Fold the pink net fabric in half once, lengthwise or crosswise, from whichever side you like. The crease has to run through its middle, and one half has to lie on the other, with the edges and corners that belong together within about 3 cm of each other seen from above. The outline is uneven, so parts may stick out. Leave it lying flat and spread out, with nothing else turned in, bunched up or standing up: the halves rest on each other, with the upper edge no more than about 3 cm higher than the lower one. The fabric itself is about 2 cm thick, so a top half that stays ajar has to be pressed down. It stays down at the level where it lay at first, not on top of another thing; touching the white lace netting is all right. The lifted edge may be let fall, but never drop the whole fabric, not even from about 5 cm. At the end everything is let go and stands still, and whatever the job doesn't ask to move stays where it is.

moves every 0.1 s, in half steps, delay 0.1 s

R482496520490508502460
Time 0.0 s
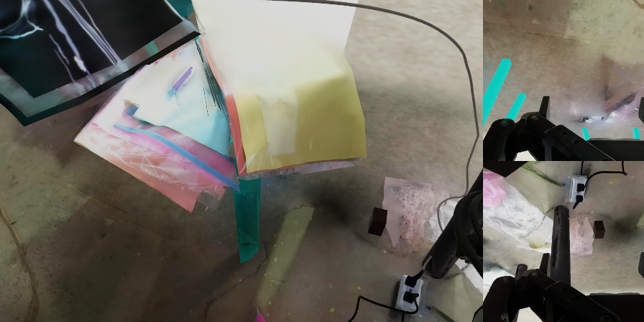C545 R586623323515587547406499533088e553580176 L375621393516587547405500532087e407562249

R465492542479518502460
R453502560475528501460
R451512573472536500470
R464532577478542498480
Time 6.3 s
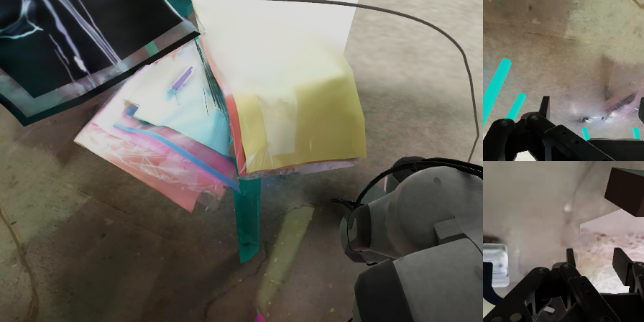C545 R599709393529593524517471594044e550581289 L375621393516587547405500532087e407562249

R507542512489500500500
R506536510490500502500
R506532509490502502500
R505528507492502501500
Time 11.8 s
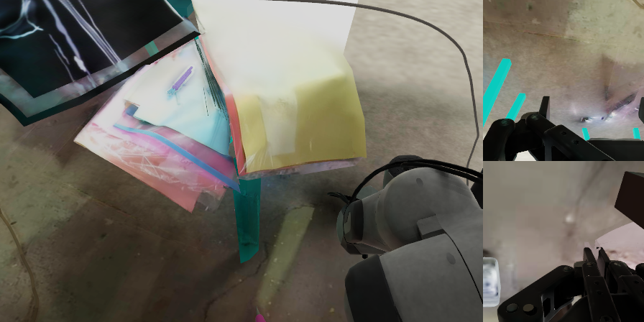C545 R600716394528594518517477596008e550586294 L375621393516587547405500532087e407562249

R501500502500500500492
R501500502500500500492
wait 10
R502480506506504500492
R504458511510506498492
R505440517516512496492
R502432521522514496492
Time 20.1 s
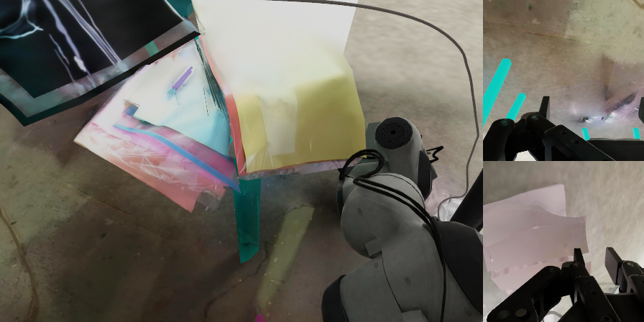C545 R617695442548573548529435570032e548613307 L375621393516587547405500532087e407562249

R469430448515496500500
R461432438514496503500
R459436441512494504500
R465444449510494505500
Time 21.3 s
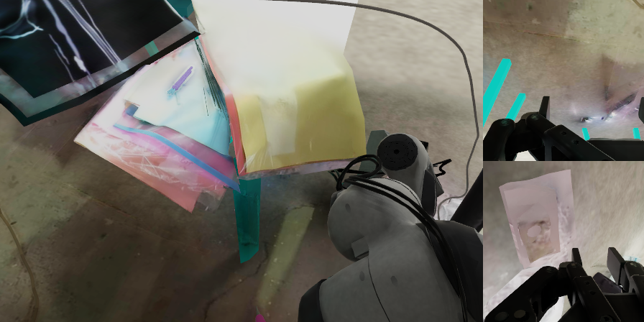C545 R613687428549570553529430565032e540601299 L375621393516587547405500532087e407562249

R480460499509492501500
R482462503509492501500
R482462503509492501500
R483462505509492501500
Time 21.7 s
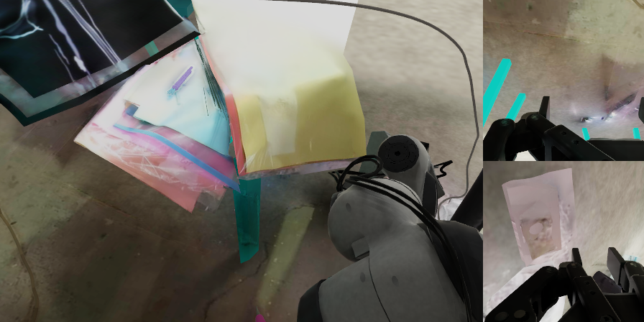C545 R612686428548569554529429565032e539599298 L375621393516587547405500532087e407562249

R484470502507494502500
R487480501
R491492499
R496500500
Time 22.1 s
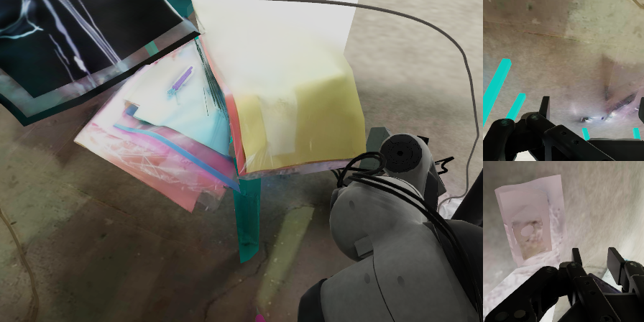C545 R610682428547568557527428563032e539597296 L375621393516587547405500532087e407562249

R498506501
R501506502
R501506504
R502502506
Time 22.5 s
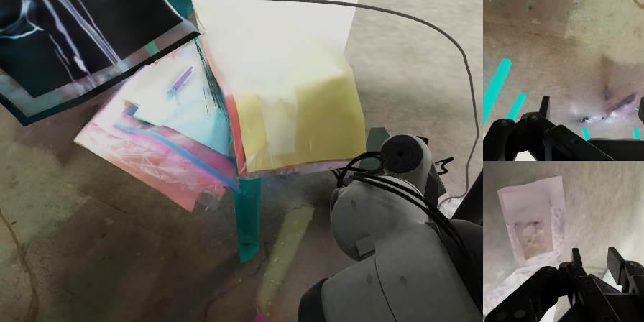C545 R610682427546568557528428564032e539596296 L375621393516587547405500532087e407562249

R502502506
R504500505
R504500505
R502500506
R502500506
R500500506
R500500506
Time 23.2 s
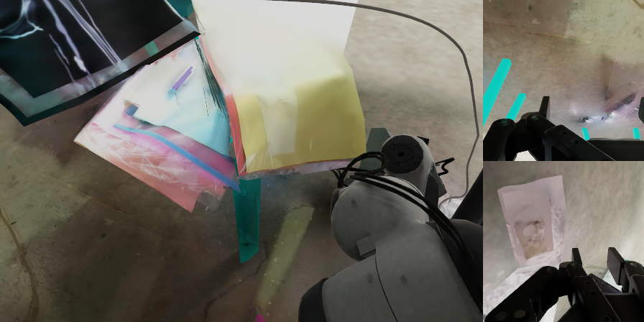C545 R610682427546568557528428563032e540597296 L375621393516587547405500532087e407562249

R499524496485494500512
R497548488472488500512
R497564482463484499509
R498562479462484502500
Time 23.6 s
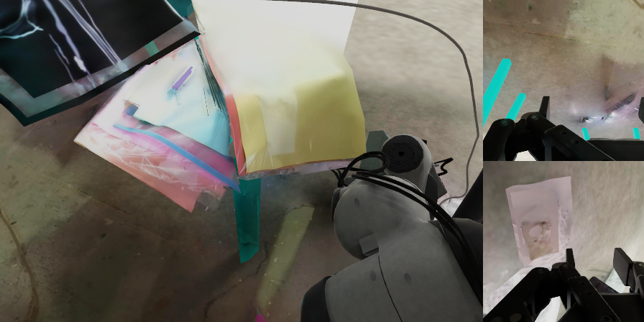C545 R610688426544572553524433570045e541597297 L375621393516587547405500532087e407562249

R496550480465486503500
R496530484473490502500
R494522485477492502500
R492520484477492502500
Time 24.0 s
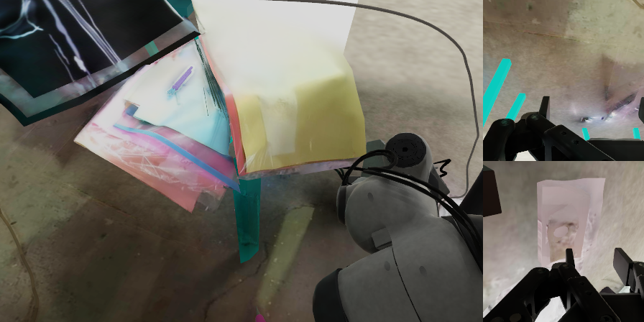C545 R610694425541578547520442579045e544598299 L375621393516587547405500532087e407562249

R492520484480492504500
R493520483480492504500
R495518483480494504500
R495516483480494504500
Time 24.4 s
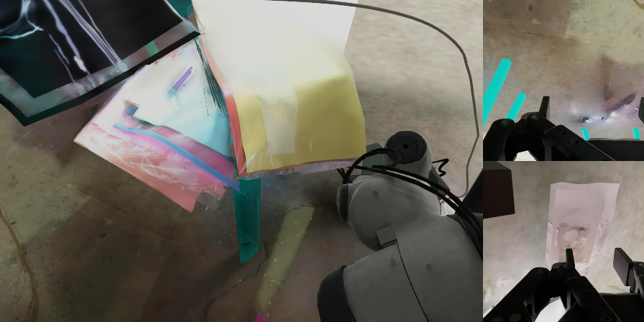C545 R610698424539581543517448584045e546598300 L375621393516587547405500532087e407562249

R495514483482494503500
R494510485484496502500
R494504485488498503500
R495500487490498502500
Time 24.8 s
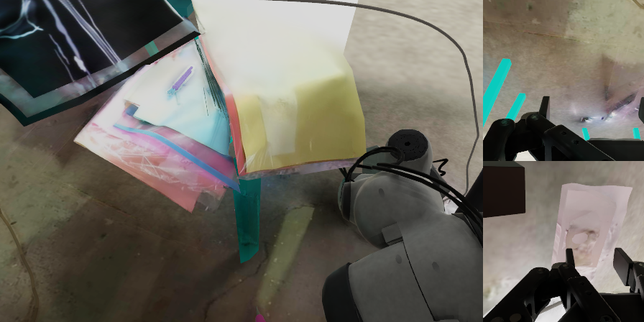C545 R610700424538583540516451586045e547598300 L375621393516587547405500532087e407562249

R497500486490498502500
R497498486490500502500
R497498486490500502500
R496496491494500502500
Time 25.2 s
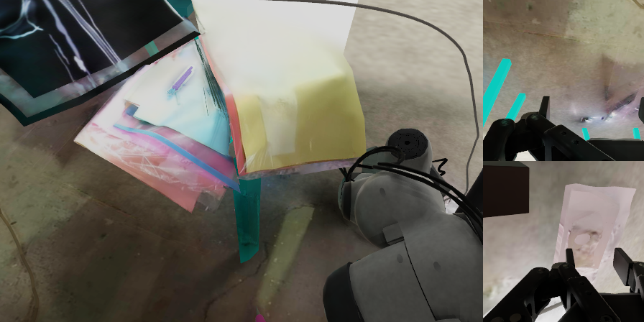C545 R609701423537584538515454587045e548598300 L375621393516587547405500532087e407562249

R497496493
R500498494
R500502494
R500504494
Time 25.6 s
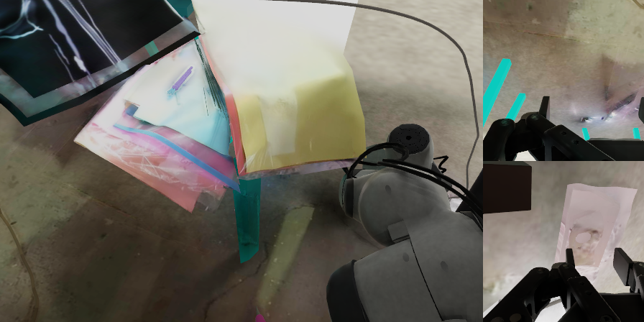C545 R609700423537585537515455588045e548597300 L375621393516587547405500532087e407562249

R500504496
R500504496
hold
hold
